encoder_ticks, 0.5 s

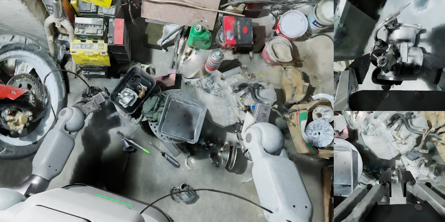R joints 88 31 -141 109 136 -41 21, 445 -373 420, 24 3 -97, 8 -100 -1, 15. L joints 70 -80 -25 -81 44 29 30, 447 240 31, 52 -1 -85, -63 -68 -38, 76. Camera 256 -147 1624, 13 3 -99, 29 -96 0
3045,2404,438,3286,3591,1584,2286,15,2843,1137,1765,1126,2543,2378,2395,76

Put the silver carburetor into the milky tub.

3045,2404,438,3286,3591,1584,2286,14,2926,1104,1816,937,2732,2539,2385,35
